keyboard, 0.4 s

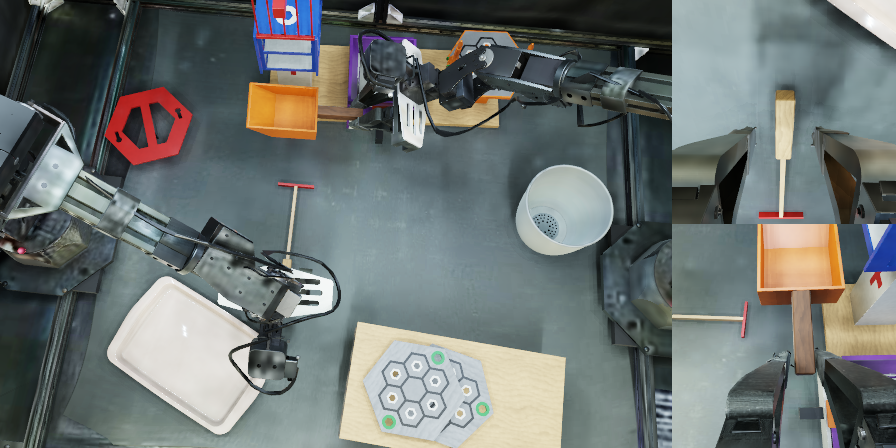R 40 806 417, -76 64 3, 3 0 100, 15. L -65 887 182, 1 97 23, -100 -1 6, 39. Camera 916, 1 96 30, 100 -1 0

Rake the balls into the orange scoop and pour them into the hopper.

R> x15 L> a1 f10 e1
